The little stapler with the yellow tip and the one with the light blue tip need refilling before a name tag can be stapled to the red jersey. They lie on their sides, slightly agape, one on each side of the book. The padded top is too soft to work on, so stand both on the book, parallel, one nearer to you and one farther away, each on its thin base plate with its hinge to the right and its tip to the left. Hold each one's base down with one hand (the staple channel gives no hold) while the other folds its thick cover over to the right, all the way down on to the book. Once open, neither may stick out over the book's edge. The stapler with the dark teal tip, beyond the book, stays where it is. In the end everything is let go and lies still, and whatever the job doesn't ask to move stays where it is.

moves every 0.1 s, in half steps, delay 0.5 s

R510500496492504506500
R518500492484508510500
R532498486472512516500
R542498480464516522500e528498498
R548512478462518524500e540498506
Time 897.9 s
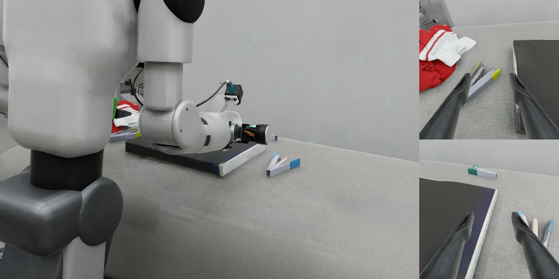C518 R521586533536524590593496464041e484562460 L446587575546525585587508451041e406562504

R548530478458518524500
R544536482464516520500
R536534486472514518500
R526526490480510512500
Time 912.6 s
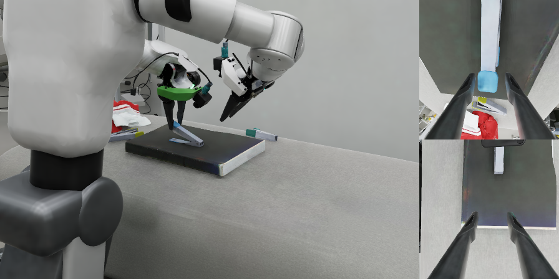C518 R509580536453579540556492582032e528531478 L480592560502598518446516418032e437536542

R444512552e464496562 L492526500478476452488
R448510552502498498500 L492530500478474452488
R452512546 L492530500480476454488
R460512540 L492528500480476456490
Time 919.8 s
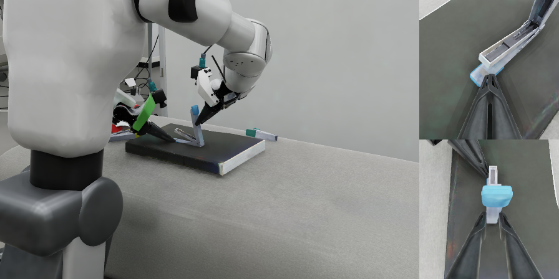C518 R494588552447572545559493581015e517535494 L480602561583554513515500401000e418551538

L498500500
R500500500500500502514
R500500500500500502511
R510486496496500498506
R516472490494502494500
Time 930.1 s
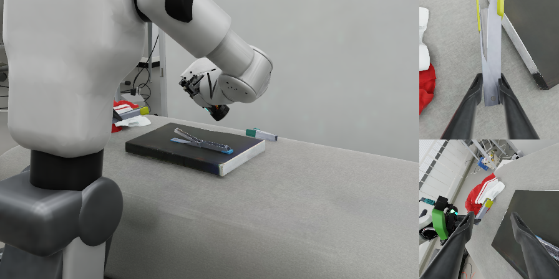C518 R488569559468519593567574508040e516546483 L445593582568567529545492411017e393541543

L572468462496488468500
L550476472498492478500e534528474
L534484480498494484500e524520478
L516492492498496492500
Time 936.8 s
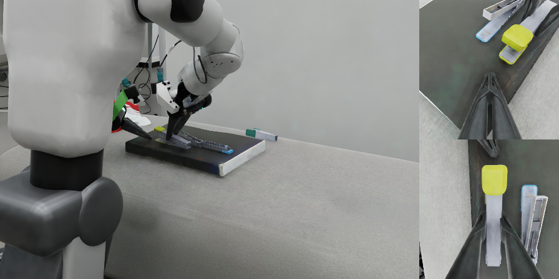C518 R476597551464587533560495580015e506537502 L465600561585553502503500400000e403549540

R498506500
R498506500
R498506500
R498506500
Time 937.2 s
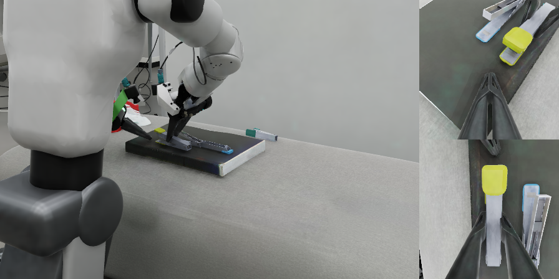C518 R476598551463587533560495580015e505538502 L465600561585553502503500400000e403549540

R500508498
R500500500
R500500500
hold
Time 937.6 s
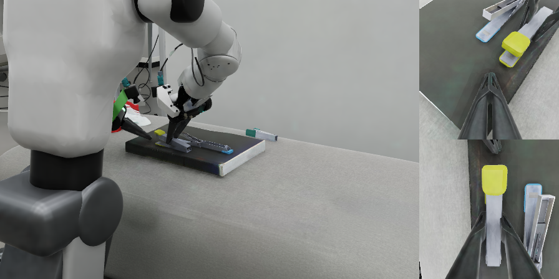C518 R476599551463587533560495580015e504538502 L465600561585553502503500400000e403549540

hold
hold
hold
R498500500500500500508 L508504490
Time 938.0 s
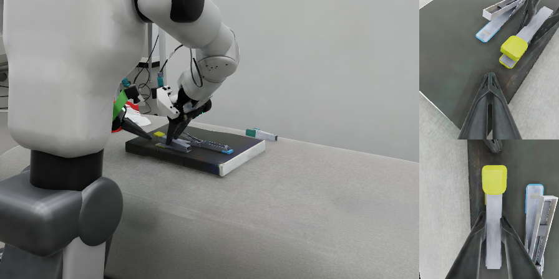C518 R476600551463587533559495580015e503539502 L465600561585553502503500400000e403549540

L514508480500502502500
L518510476
L518508478
L516504482
L512504486
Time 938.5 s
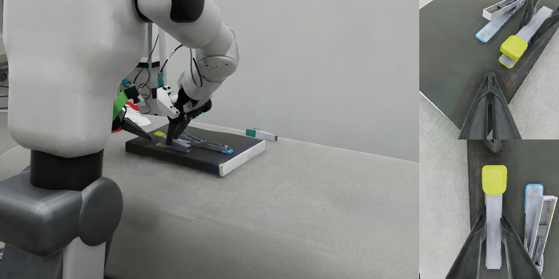C518 R476600551463587532559495580015e503539502 L465600560585552502503500400000e404549539

L506506492
L500510496
L498508498
L498504498
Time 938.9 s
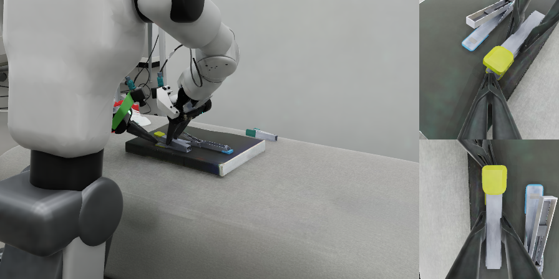C518 R476600551463587533559495580015e503539502 L469601556585553502502501400000e406550538

hold
hold
hold
L500506498
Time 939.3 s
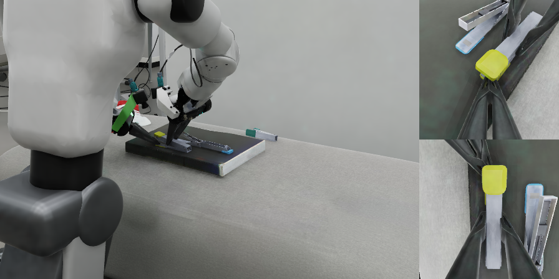C518 R476600551464587532559495580015e503539502 L470602556585553502502501400000e407551538

L500506498
L500506498
L498504500
L500506500
L500508500
L498508500
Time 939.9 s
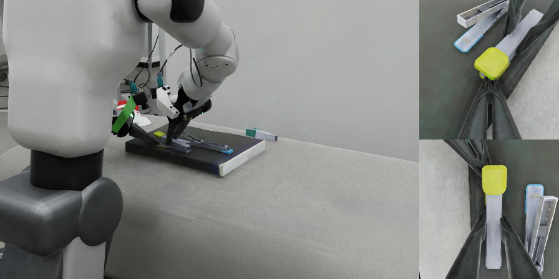C518 R476600551463587532559495580015e503539502 L470602555585553502502500400000e407551538

L496506498
L496506498
L496506498
L496506498
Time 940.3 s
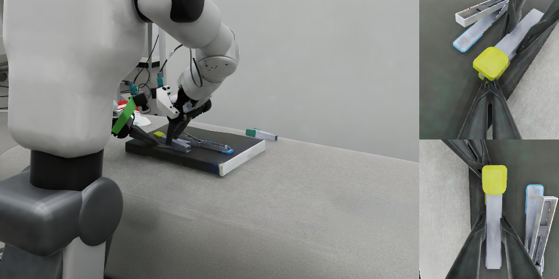C518 R476600551463587532559495580015e503539502 L470603555585552502502500400000e408551537

L496506498
L496506498
L496508498
L496508498
L496506500e492498502
L496504500e490498502
R502494500506500506500 L494504498
R502486498510498512500 L496504498
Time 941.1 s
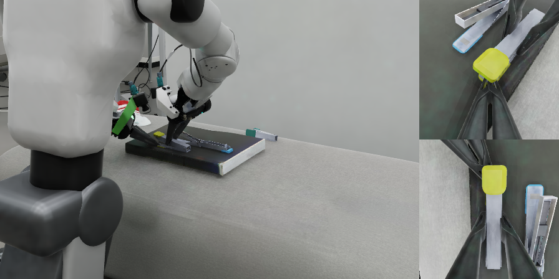C518 R476600551463587532559495580015e503539502 L471603555585552502502500400000e408552537

R506478494514498518500 L494506498
R510472492516498522500 L494508500
R518470486516498520500 L496508500
R524468482514498518500 L496508500
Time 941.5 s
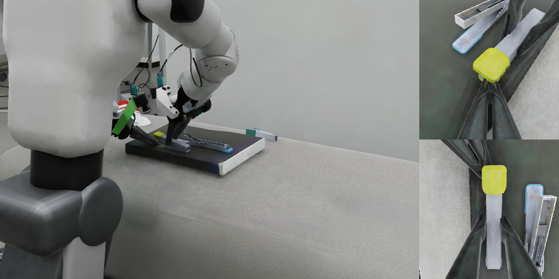C518 R476600551463587533559495580015e504539502 L471603555585552501501500400000e409551537

R534472478506500508500 L494506500
R538476476 L494504500
R536484478 L494504500
R530492480 L494506500
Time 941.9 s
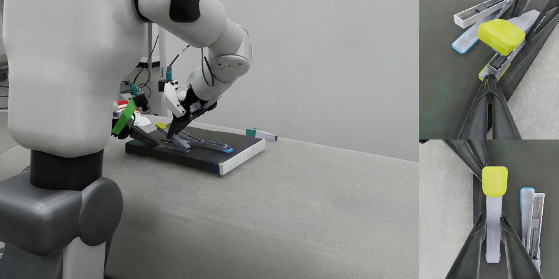C518 R477595550450577541559495581015e511537498 L471603555586552501501500400000e409551537

R516498490 L494508500
R506500498 L494508500
L494508502
L494506502
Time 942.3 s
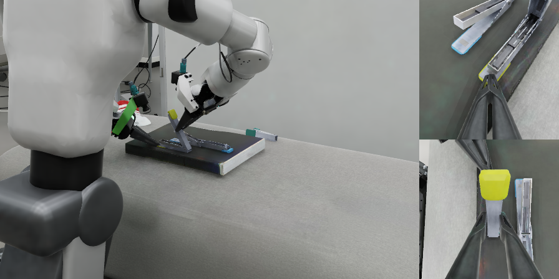C518 R483589545446572544559495581015e519534493 L471603555586552501501500400000e409552537

L494506500
L494506500
L494506500
L494506500
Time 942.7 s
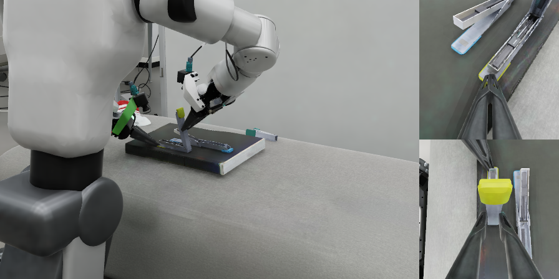C518 R486588543446572544559495581015e521533491 L471603555586552501501500400000e409552537

R500500500500500500514 L494506500
R500500500500500500511 L494506500
R508484494500498496506 L494506500
R514468490498496492500 L494508500
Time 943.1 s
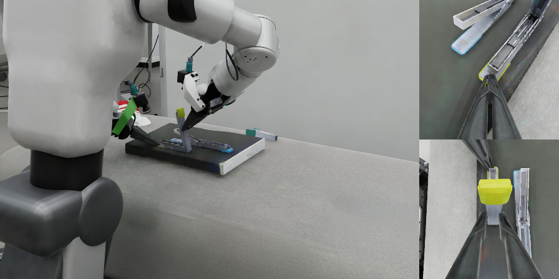C518 R486588543446572544559495581015e521533491 L471603555586552501501500400000e409552537

R506446498494498486500 L494508500
R496432504488500482500 L494508500
R476436516484500476494 L494506500
R460450524482502472494 L494506500
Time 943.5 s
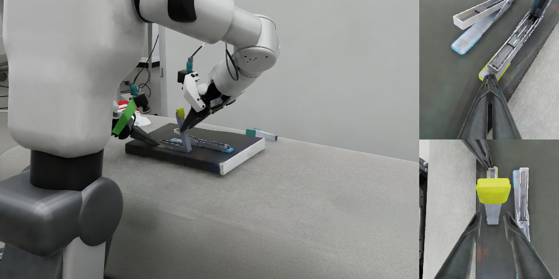C518 R486588543447572544559495581026e521532491 L471603555586552501501500400000e409552537

R452492528482500472488 L494506500
R456528528482500472488 L494506500
R492540504486500480491 L494506500
R524538480494500490493 L494508500
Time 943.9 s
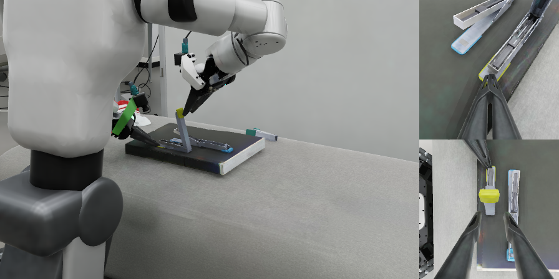C518 R487578543456582537558493582025e523525492 L471603555586552501501500400000e409552537

R552522462502502490495 L494508500
R560504452506500490500 L494508500
R562510454508500490500e546504446 L494506502
R560524456510502488500e536514446 L494506502
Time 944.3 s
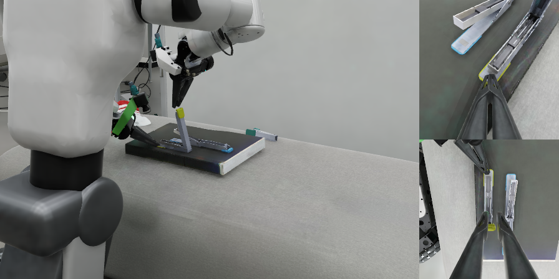C518 R480578548476594526557492582008e517522501 L471603555586552501501500400000e409552537

R552544460508504490500 L494506500
R546554466508502490500 L494506500
R532556474506502490500 L494506500
R520552482504502492500 L494506500
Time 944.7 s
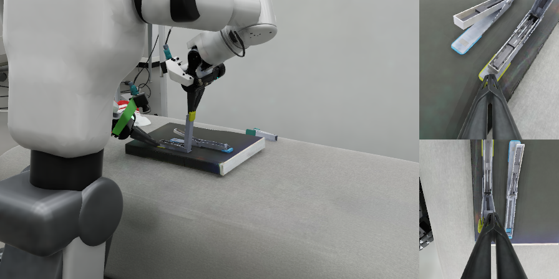C518 R491581541483594529556485582000e521523496 L471603555586552501501500400000e409552537

R510540490 L494506500
R504530492502500498500 L494506500
R500516496 L494506500
R498506498 L494506500
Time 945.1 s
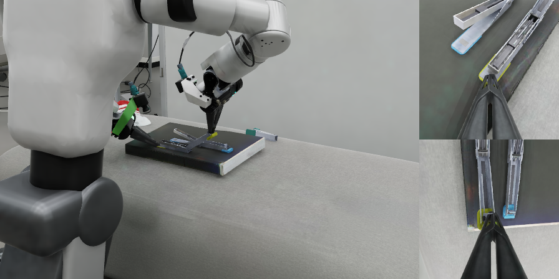C518 R502590534492593536555474579000e526526488 L471603555586552501501500400000e409552537

L494506500
L494506500
L494506500
L494506500
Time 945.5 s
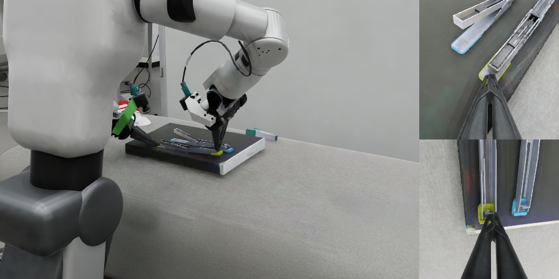C518 R504597532495592538555470578000e525530487 L471603555585552501501500400000e409552537

L494506500
L494506500
R498502500 L494506500
R498504500 L494506500
R500506500 L494504500
R500506500 L494504500
R500506500 L494506500
R500504500 L494508500
R502504500 L494508500
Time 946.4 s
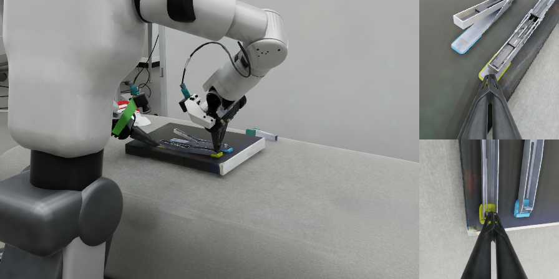C518 R504598532495592538555471578000e524531487 L471603555585552501501500400000e409552537

R502506500 L494508500
R500506498 L494506500
R500506498 L494506502
R500506498 L494506502
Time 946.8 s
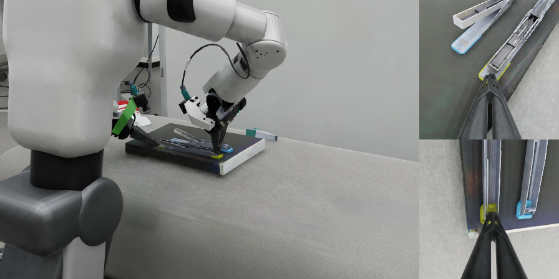C518 R504599532495592538555471578000e524532487 L471603555585552501501500400000e409552537

R500506500 L494508502
R500500500 L496506502
R500500500 L494506502
R500498500 L494506502
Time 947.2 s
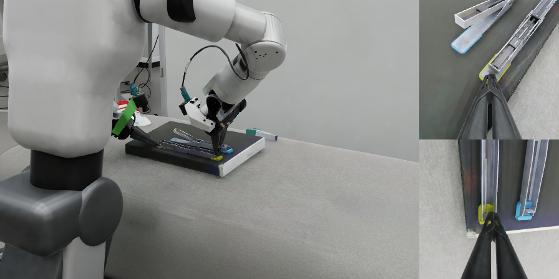C518 R504600532495592538555471578000e524532487 L471603555586552501501500400000e409552537

R500496500 L496506502
L496506502
L494504502
L494504502
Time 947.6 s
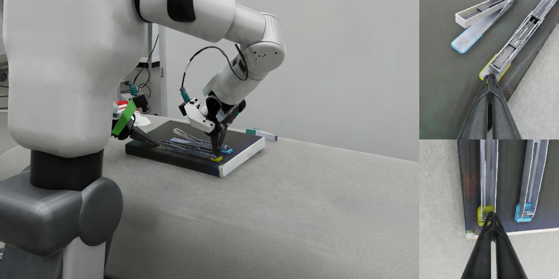C518 R504600532494592539555470578000e524532487 L471603555586552501501500400000e409552537

L494504500
L496506500
L494508500
L494506500
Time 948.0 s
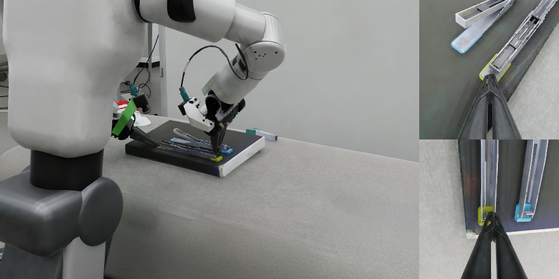C518 R503600532495592538555470578000e524532487 L471603555586552501501500400000e409552537

L494506500
L494506500
R502480498 L484492508
R502460498 L474476514
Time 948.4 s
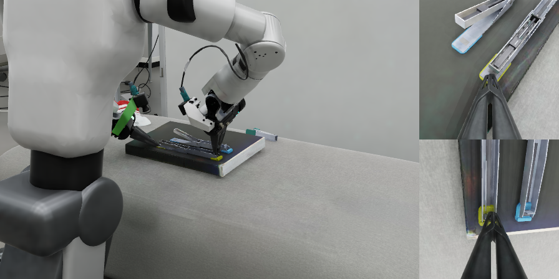C518 R503600532495592538555471578000e524532487 L471603555585552501501500400000e409552537

R512436486502500500540 L454456520
R520422470502500500540 L440440522
R526428466502500500529 L438444522500498502540
R524438466500500500509 L446450518500498502540
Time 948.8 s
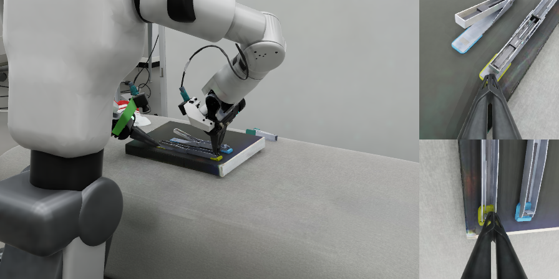C518 R503599532495592538555471578000e524531487 L470603555585552501501500400000e407551538

R518456472 L462464512500498500528
R512470482 L472476510500498500509
R506486490 L486488506
R502498498 L496498504
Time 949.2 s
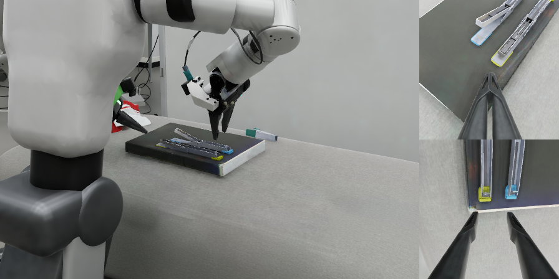C518 R506586527494592539555470578035e530523481 L461593559585553501501500400006e396545540

R500502500 L500500500
hold
hold
hold
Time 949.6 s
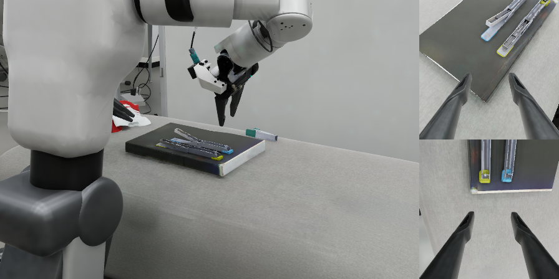C518 R509578523495592539555470578040e533517474 L454587561585553501502500400040e388540541

hold
hold
hold
hold
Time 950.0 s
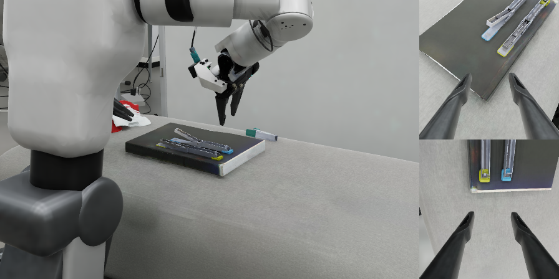C518 R509577522495592539555470578040e533517473 L454587561585553501502500400041e388539541

hold
hold
hold
hold
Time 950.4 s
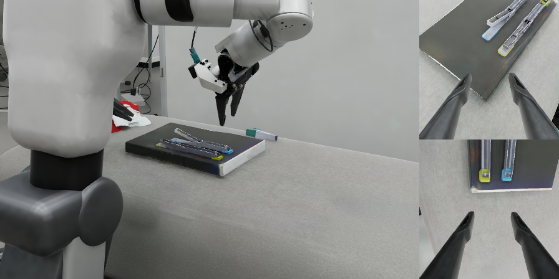C518 R509578522495592538555471578040e533517473 L453587561585553502502500400041e388539541

done
